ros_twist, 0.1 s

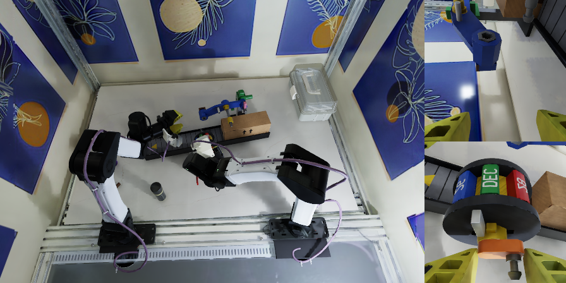R 274 -3 114, 84 4 -54, 25 -92 32, 35. L 419 116 131, 56 -81 -19, -16 12 -98, 51. Camera -196 -23 941, 53 1 -85, -3 -100 -3

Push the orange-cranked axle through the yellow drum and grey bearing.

right_twist: {linear: {x: -0.003, y: 0.000, z: -0.003}, angular: {x: 0.00, y: 0.00, z: 0.00}}
right_gripper: {position: 0.024}
left_twist: {linear: {x: -0.004, y: 0.000, z: -0.004}, angular: {x: 0.01, y: 0.03, z: 0.04}}
left_gripper: {position: 0.050}
